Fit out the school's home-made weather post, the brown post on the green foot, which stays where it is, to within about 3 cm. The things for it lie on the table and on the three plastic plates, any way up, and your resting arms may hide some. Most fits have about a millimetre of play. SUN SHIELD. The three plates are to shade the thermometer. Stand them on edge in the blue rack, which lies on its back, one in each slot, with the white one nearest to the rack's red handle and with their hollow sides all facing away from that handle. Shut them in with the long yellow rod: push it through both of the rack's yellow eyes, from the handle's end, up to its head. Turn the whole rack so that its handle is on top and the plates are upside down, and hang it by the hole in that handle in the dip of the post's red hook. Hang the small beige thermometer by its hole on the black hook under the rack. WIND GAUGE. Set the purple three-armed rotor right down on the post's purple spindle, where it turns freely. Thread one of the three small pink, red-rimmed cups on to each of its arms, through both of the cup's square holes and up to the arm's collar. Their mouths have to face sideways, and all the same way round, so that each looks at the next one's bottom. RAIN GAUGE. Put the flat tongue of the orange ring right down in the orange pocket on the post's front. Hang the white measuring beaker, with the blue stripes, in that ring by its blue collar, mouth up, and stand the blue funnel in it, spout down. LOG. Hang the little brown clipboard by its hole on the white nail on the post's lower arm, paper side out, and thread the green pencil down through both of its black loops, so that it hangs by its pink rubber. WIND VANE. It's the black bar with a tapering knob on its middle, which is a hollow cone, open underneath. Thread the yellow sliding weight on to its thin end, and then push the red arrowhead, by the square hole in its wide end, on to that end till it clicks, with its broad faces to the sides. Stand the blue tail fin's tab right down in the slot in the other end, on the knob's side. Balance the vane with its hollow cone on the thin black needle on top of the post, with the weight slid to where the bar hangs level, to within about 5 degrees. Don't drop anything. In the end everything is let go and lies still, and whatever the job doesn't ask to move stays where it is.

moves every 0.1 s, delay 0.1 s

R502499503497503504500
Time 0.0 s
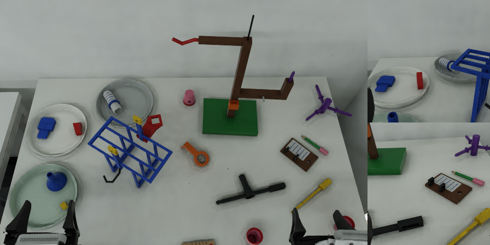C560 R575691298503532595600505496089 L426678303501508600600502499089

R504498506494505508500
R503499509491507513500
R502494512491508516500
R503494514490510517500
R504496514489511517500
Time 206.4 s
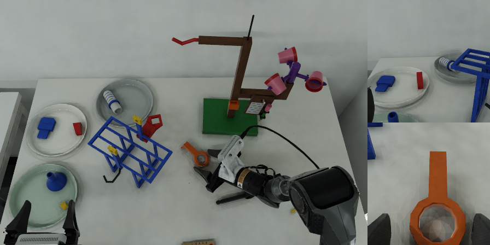C560 R513723345430544556562500578061 L426678303501508600600502499089

R493504509
R494503509500501499500
R497502506
R500500504
R501499503
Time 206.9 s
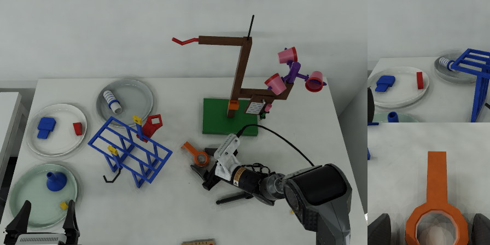C560 R511725347430544556563500578061 L426678303501508600600502499089

R500499503
R500498503
R501498503
R500499503
R500498503
R500498503
R500498502
R500498501
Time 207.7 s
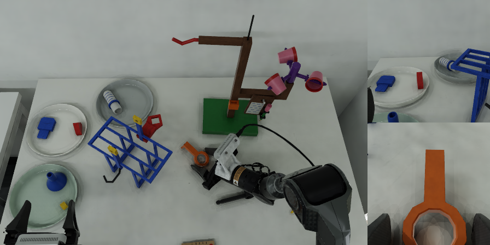C560 R512725348431545556563499578061 L426678303501508600600502499089

R500498501
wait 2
R500498500500501501471
R500498500500501501471
R500498500500501500483
R500499499500500500489
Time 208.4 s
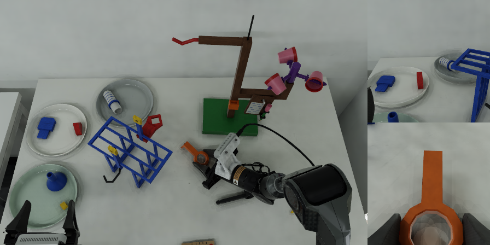C560 R512725348431545557563499577044 L426678303501508600600502499089

R500500499500500500489
R499500498500500500489
hold
hold
hold
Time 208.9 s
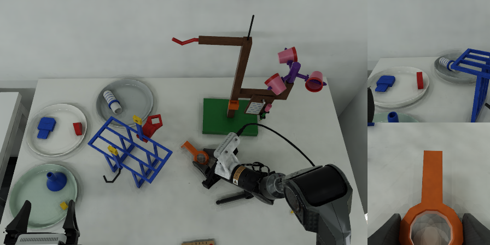C560 R512724348431545557564499577044 L426678303501508600600502499089

hold
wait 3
R502484502
R505468503502500500490
R504460503500502497490
R503462502497504493490
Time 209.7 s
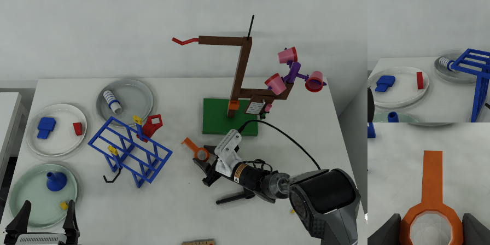C560 R512717349431543558564498577044 L426678303501508600600502499089

R508466506494509489490
R513466511494514487490
R518465514494518487490
R523465515494521487490
R525467514494523490490
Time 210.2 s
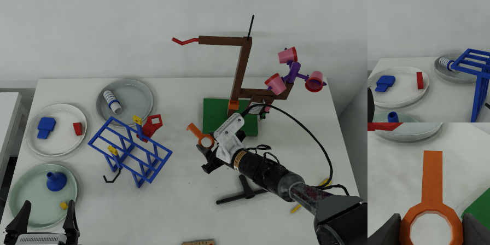C560 R515701351447555565574492567044 L426678303501508600600502499089

R526469513495524491490
R525474512494524496490
R524478511492525502490
R523482510492525505490
R523484510493523504490
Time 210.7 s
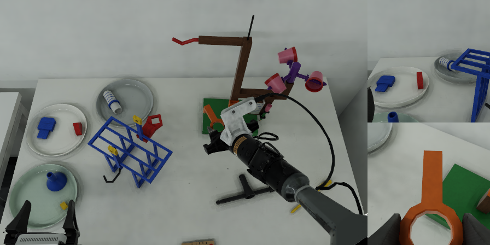C560 R523688355470562573590495542044 L426678303501508600600502499089

R524487511493523504490
R525489511493524503490
R525492511494522499490
R525494511494521496490
R520500509496514494490
